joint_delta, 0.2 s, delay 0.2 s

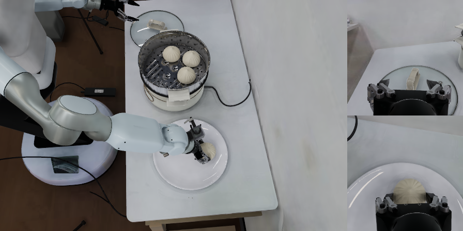R joints 19 50 -98 50 107 -21 -8, 679 -389 34, 49 12 -86, 24 -97 0, 73. L joints 94 -79 -47 -111 -7 13 15, 430 338 113, 91 -2 -41, -7 -99 -11, 90. Camera 511 -785 1190, 4 45 -89, 100 -9 0

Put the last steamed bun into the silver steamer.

R585450503610504457556498
